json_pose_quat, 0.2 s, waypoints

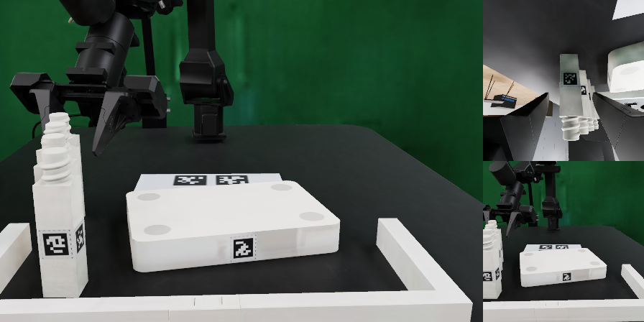R 383 -185 84, 67 -21 -71, 30 95 0, 56. Camera 1009 -67 230, -96 13 -26, 13 99 1
{"arm": {"position": [0.383, -0.185, 0.084], "rotation": [0.376, 0.142, 0.914, -0.056], "gripper": 0.056}}

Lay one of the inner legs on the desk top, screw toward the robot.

{"arm": {"position": [0.398, -0.190, 0.076], "rotation": [0.379, 0.147, 0.912, -0.054]}}
